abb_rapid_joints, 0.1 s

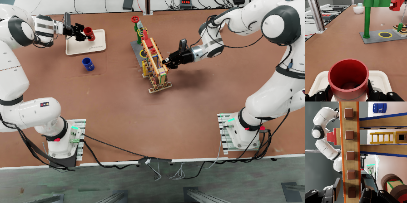R joints 10 22 16 -137 94 99 -67, 320 -76 211, -29 96 0, -3 -1 -100, 41. L joints 15 48 -6 -91 -65 115 135, 699 426 86, 14 -86 -49, -99 -15 -2, 61. Camera -257 11 1030, 39 -1 -92, -5 -100 -1
T_ROB_R: MoveAbsJ [9.6,22.0,15.9,-136.5,94.0,98.5,-67.0], vmax, fine, tool0;
T_ROB_R: g_MoveTo 40.8;
T_ROB_L: MoveAbsJ [14.6,47.5,-6.0,-91.4,-65.4,115.3,135.1], vmax, fine, tool0;
T_ROB_L: g_MoveTo 60.6;

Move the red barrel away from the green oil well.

T_ROB_R: g_MoveTo 40.4;
T_ROB_L: MoveAbsJ [14.9,52.5,-5.2,-85.6,-62.8,112.4,134.1], vmax, fine, tool0;
T_ROB_L: g_MoveTo 20.1;
